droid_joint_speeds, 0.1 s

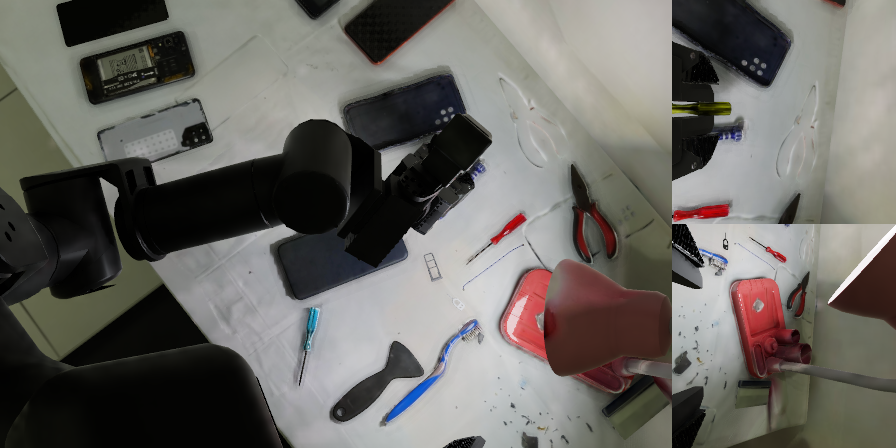R joints 57 -9 -3 -145 -6 26 4, 279 -219 127, 83 14 -54, 16 -99 -1, 82. L joints -8 12 -24 -106 61 50 64, 462 110 55, 58 9 -81, 16 -99 0, 12. Camera 203 24 1022, 9 12 -99, 79 -62 0

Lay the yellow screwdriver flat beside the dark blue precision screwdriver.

[0.00, 0.00, 0.00, 0.00, 0.00, 0.00, 0.00, 0.00, -0.23, 0.22, -0.28, 0.47, 0.08, -0.39, -0.26, 1.00]
